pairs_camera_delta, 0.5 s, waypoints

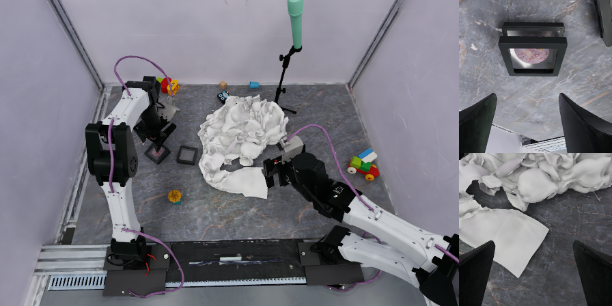R 146 39 837, -41 -47 78, 89 -38 23, 86. L -287 -35 965, -3 49 87, 81 53 -27, 67. Camera 902, 2 -51 -86

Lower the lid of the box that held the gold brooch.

R: position x=+0 y=+0 z=+0 grip=+1 | L: position x=-14 y=-10 z=-72 rotation rx=-2.3 ry=-0.3 rz=+0.1 grip=+18
